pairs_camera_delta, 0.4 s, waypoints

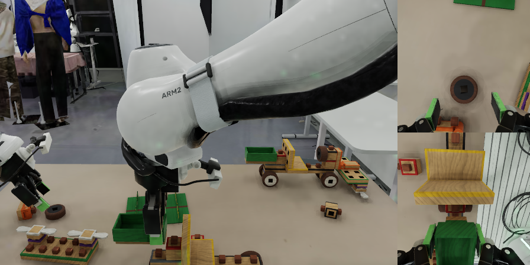R -78 189 595, 0 94 35, 0 35 -94, 53. L -412 184 831, 45 74 50, 40 33 -86, 76. Camera 528, 0 -93 -36

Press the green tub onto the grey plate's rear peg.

R: position x=-11 y=+18 z=+8 rotation rx=+0.5 ry=-0.7 rz=-0.1 grip=-40 | L: position x=+0 y=+0 z=+0 rotation rx=+0.0 ry=+0.1 rz=+0.1 grip=-1
